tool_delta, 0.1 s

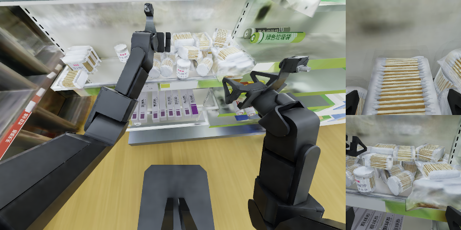R 207 220 260, -29 8 95, 96 0 29, 99. L -73 245 537, 14 38 91, 99 -2 -14, 97. Base. Camera 343, 0 87 50, 100 0 0

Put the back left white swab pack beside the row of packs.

R500500500500500500500 L497500500500499500501 B500500500
